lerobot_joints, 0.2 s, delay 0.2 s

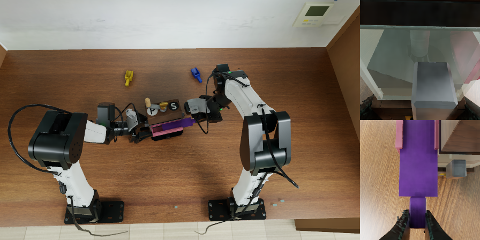R joints 7 106 79 -64 -30 -97, 318 -122 112, -10 49 -87, 97 23 2, 13. L joints -7 112 36 26 62 46, 320 67 41, 21 -91 -36, -97 -23 0, 64. Camera -46 -36 878, 43 -2 -90, -2 -100 2
{"right_j1.pos": 6.7, "right_j2.pos": 106.3, "right_j3.pos": 78.6, "right_j4.pos": -64.3, "right_j5.pos": -30.1, "right_j6.pos": -96.9, "right_grip.pos": 14, "left_j1.pos": -6.5, "left_j2.pos": 112.2, "left_j3.pos": 36.4, "left_j4.pos": 25.8, "left_j5.pos": 61.7, "left_j6.pos": 46.4, "left_grip.pos": 68}

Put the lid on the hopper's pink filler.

{"right_j1.pos": 10.8, "right_j2.pos": 105.8, "right_j3.pos": 77.5, "right_j4.pos": -61.9, "right_j5.pos": -31.4, "right_j6.pos": -92.2, "right_grip.pos": 0, "left_j1.pos": -6.5, "left_j2.pos": 112.2, "left_j3.pos": 36.4, "left_j4.pos": 25.8, "left_j5.pos": 61.7, "left_j6.pos": 46.4, "left_grip.pos": 25}
